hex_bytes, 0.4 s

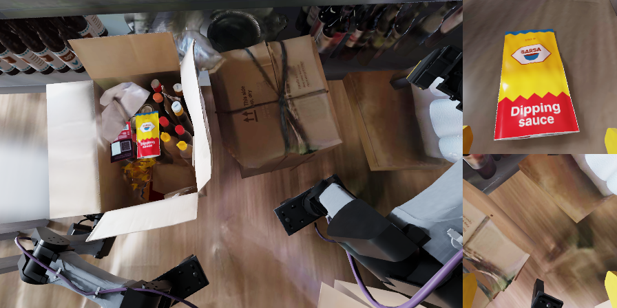R 379 386 202, 26 89 38, 81 1 -58, 93. L -531 982 38, -22 51 83, 97 2 24, 93. Camera 1026, -1 97 23, 100 1 0

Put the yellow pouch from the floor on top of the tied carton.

80080080080080080000079A7CB967800806804000
